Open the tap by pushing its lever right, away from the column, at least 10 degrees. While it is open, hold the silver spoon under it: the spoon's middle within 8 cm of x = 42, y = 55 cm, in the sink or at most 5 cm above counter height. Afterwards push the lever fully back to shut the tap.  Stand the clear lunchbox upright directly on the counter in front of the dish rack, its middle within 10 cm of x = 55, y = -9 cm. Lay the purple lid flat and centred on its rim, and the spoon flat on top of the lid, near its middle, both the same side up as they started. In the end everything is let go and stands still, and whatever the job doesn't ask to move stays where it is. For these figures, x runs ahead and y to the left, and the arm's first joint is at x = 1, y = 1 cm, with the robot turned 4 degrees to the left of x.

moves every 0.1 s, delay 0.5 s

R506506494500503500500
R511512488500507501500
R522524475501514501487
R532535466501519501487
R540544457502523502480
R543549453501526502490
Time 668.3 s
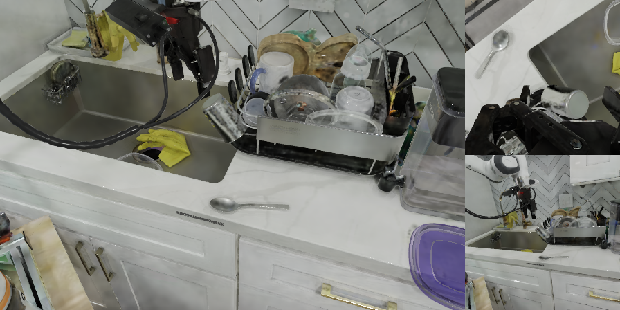C542 R483599401507600499440505580088e392518320

R544550451502528502482
R544550452502528502491
R540546457502526502485
R536543461501525502492
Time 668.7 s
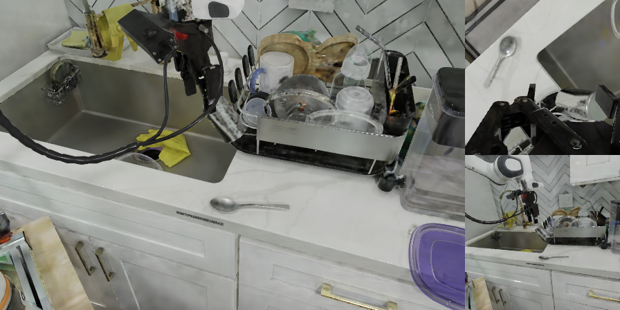C542 R488605395505600499450504587075e394518321

R528533472501520501491
R521525481502515501500
R513513491502510500500
R507505498502506500500
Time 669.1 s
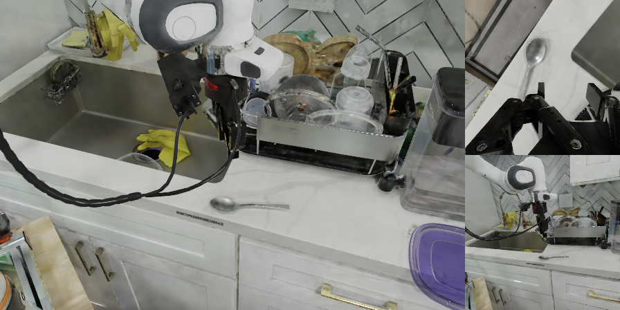C542 R502620380502600499474502597055e401518323

R504500501502504500500
R503498502502503500500
R503498502
R503498502
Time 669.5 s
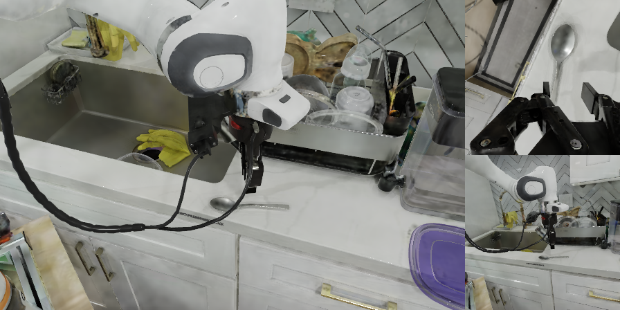C542 R510631370500600498492502600045e408519326

R503498501
R502499500
hold
hold
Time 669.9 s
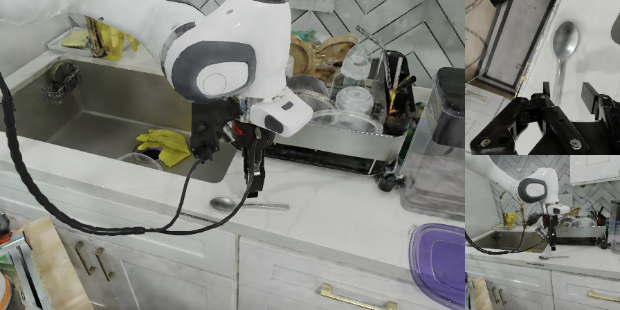C542 R511632369500600499495501600045e409519326

hold
hold
hold
R500509500499500500494
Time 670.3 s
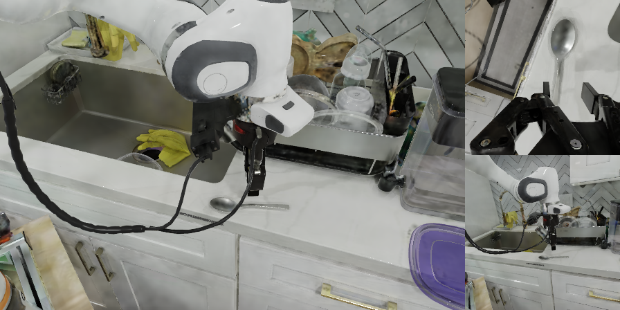C542 R511631370500600500497500600045e409519326

R500517501499500500494
R500527501499500500488
R498534500500500500493
R496534500500500500491
R495530500
R495523499500500500495
R495518500
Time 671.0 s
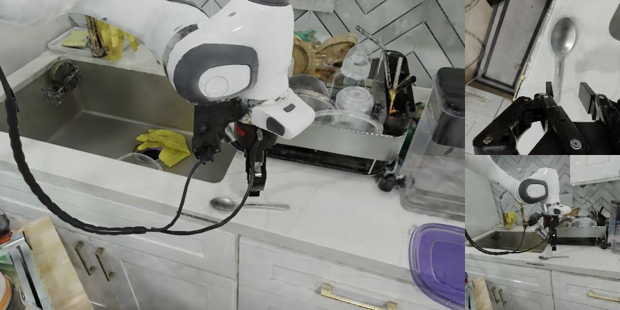C542 R512633370500600500497500600038e410520327

R495512500
R495507500
R495503500
R495501500
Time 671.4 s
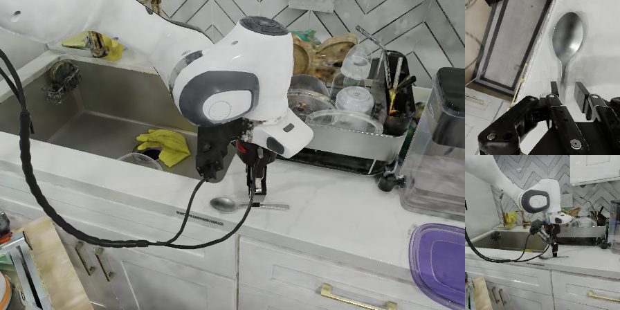C542 R512642370500600500498500600027e415521329

R495501500500500500474
R495501500500500500474
R495500500500500500477
R496499500500500499488
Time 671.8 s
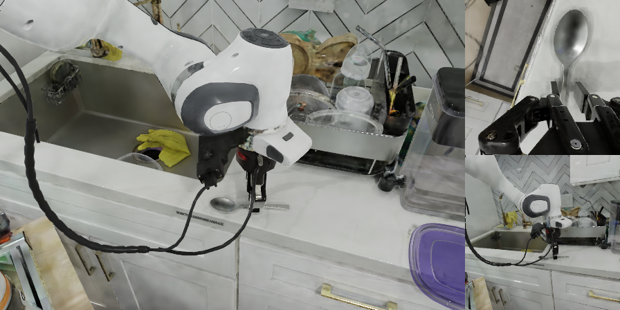C542 R513646370500600500498500600026e417521330

R496498500500500499495
R496498500500499500495
R497499500500499500495
hold
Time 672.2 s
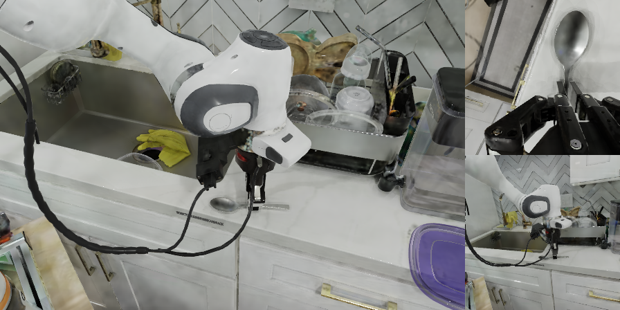C542 R512646370500600500498500600009e417521330

hold
hold
R501498500
R501499500
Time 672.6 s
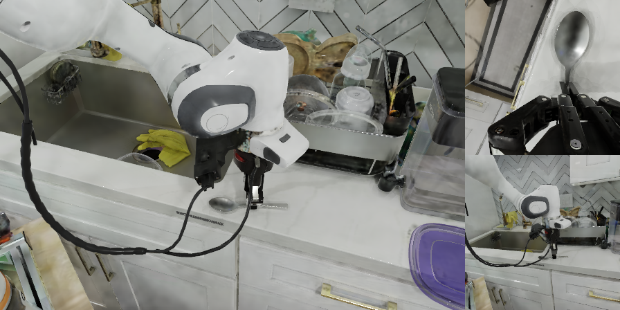C542 R511646370500600500498500600006e416521330

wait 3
R501489500
R500479500
R486470504500503500495
R471464507499505501495
R449471514499509501495
R432482517499513501495
R420491518499515501495
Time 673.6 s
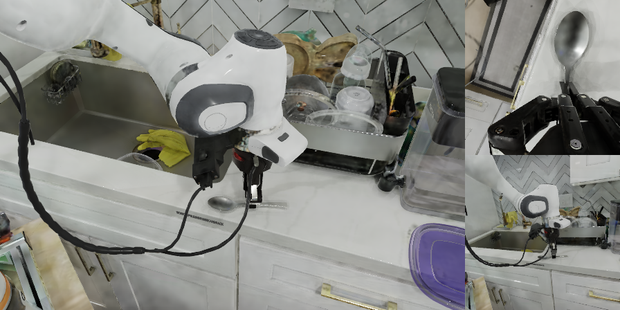C542 R511645370500600500498500600006e415521329

R415496517499516501495
R418498515499515501495
R423498514500515501495
R441507509500513501495
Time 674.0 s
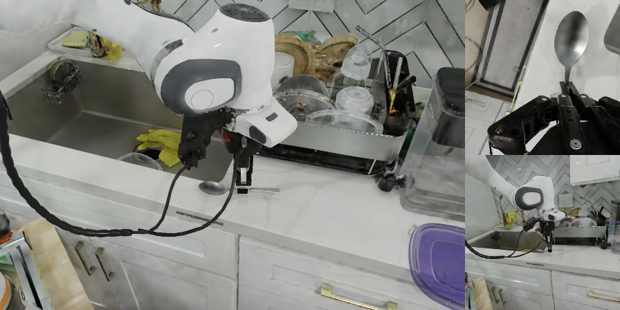C542 R505637374501600501502499600006e407519326

R456515504500510501495
R475521500500507501495
R489523500501505500495
R497520501501504500495
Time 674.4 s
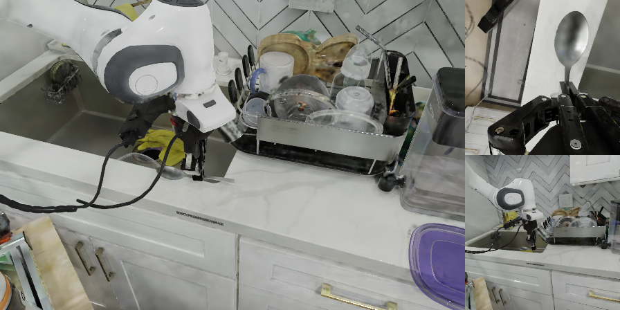C542 R482636381501600500515500599006e393518321

R500518503
R501512505
R502508506
R502504506
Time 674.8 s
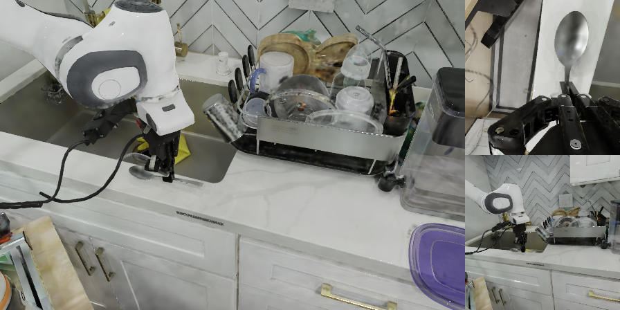C542 R469640382500600499523501597006e385519317

R502503506
R502502506
R502502506
R502502505
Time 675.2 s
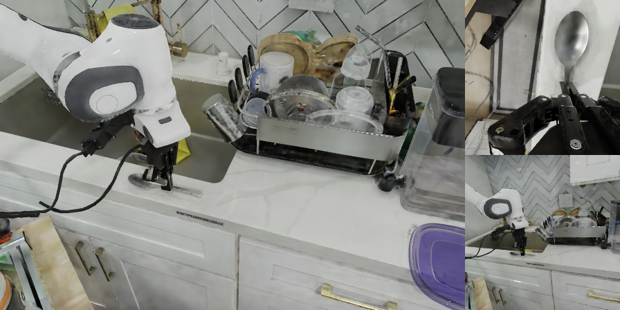C542 R468645381501600499524500597006e386519318

R502501504
R502500503
R502499502
R502498501
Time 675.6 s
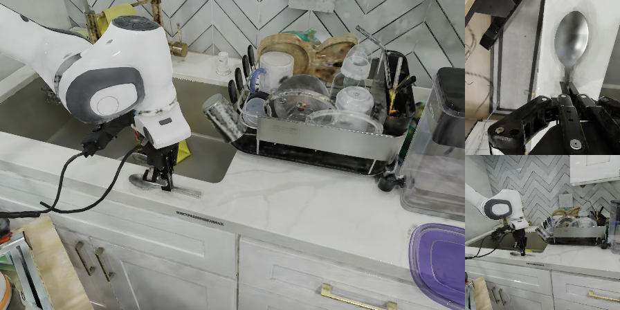C542 R468645382501600500525500597006e386519318

hold
hold
hold
R499500498
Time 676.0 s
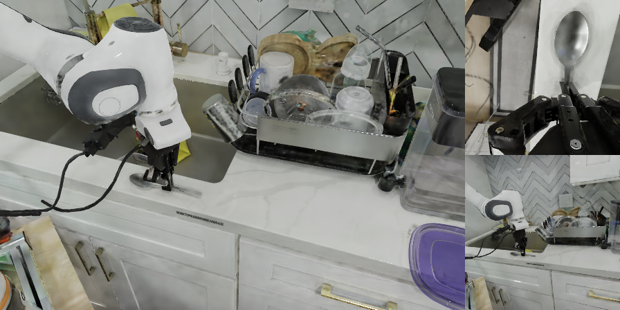C542 R468646383500600500526500597006e387519319

R499500498
R499500498
R499500498
hold
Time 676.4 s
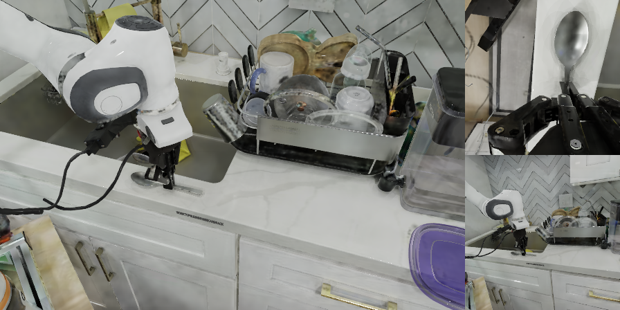C542 R468646383500600500526500597006e388519319

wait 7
R500499500500499500519
R500499500500499500519
R500499500500499500517
R500499500500499500507
hold
hold
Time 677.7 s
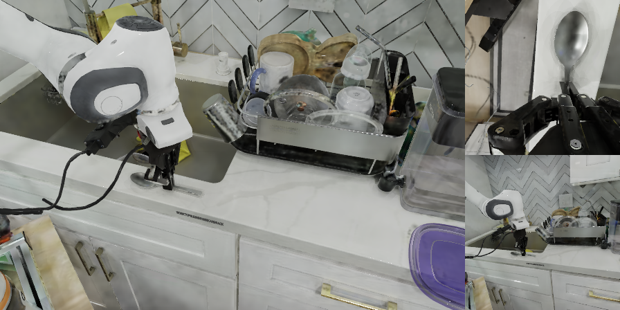C542 R468646383500600500526500597006e388519319

hold
hold
hold
hold
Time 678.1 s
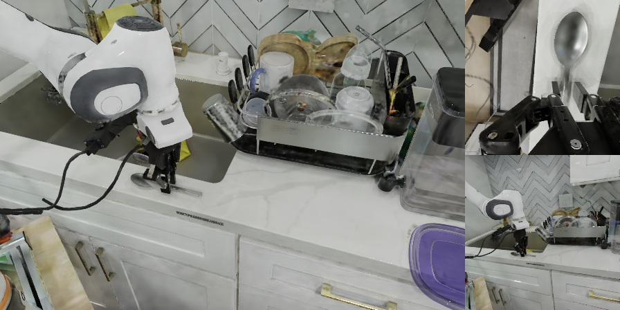C542 R468646383500600500526500597024e388519319

hold
R500488500
R500476500
R496461507500496501509
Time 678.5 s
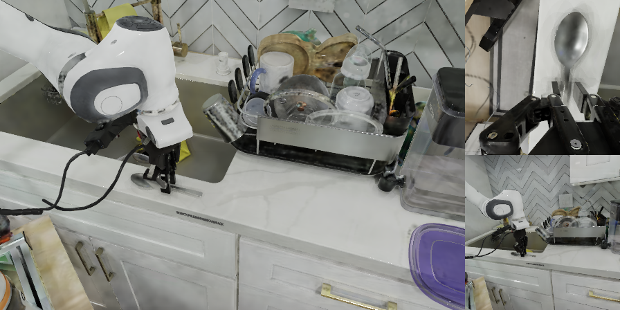C542 R468646383500600500525500597024e388519319

R492450514501492502509
R480461534502482505510
R469476551502473508500
R461494563502466510506
R459505569501463512500
R461515572501462513506
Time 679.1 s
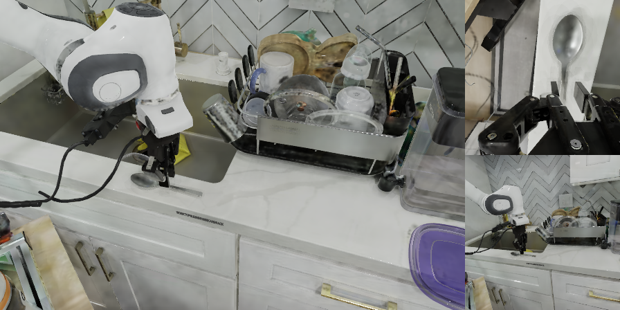C542 R468639383499600499523501597030e385519318

R464521573500462514500
R471538569500463514500
R477553565500464514500
R488573551500469513500
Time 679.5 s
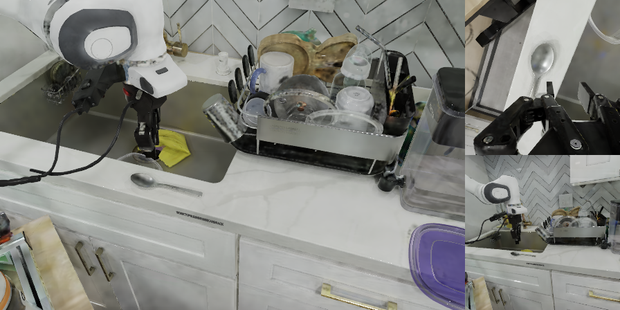C542 R458629396493600500496500600039e385519316

R498587541500474511500
R506597532501479509500
R509601527501482507500
R510596524501484505500
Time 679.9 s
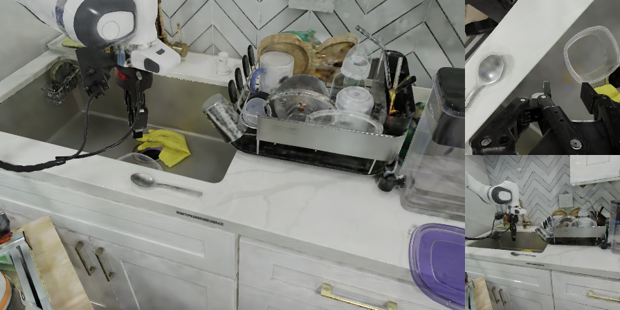C542 R446633414483599496457497590043e396519326

R510590521500485504500
R509572518500488502500
R508558516500491501500
R507538513501494500500
